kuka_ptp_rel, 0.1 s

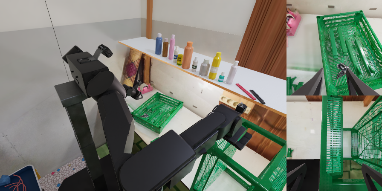R joints 62 75 -70 -101 -85 4 69, 314 -564 440, 50 0 -86, 0 -100 0, 99. L joints 32 -26 -84 114 6 88 -71, 378 109 228, 74 4 -67, 7 -100 1, 41. Camera -181 -690 900, 49 66 -56, 80 -59 0

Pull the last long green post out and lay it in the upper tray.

R: GRIP(99.8)
L: PTP_REL {A1 -0.10, A2 0.04, A3 0.11, A4 -0.01, A5 0.22, A6 -0.12, A7 0.25}
L: GRIP(42.0)
